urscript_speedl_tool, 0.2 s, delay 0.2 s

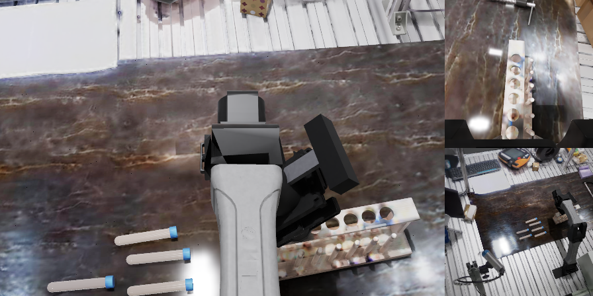R 103 675 271, 66 75 9, 23 -8 -97, 42. Camera 805, 0 86 50, 100 0 0

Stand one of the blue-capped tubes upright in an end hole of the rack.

speedl(in_tool([-0.035, 0.005, -0.015, 0.04, -0.03, 0.02]), a=5)
rq_move(111)
